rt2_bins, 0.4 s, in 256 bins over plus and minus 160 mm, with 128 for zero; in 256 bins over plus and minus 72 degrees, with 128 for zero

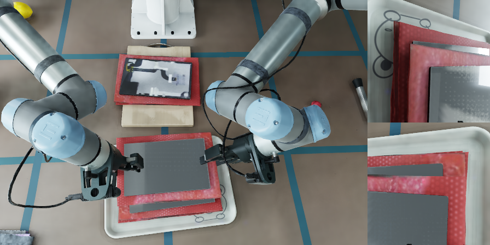R 662 -115 67, -2 26 -97, 4 -97 -26, 66. L 649 123 77, 3 -64 -77, 5 -77 64, 61. Camera 850 2 799, -41 7 -91, 6 100 5

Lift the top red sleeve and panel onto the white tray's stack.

0 145 130 126 127 127 129 65 144 129 126 128 128 129 80
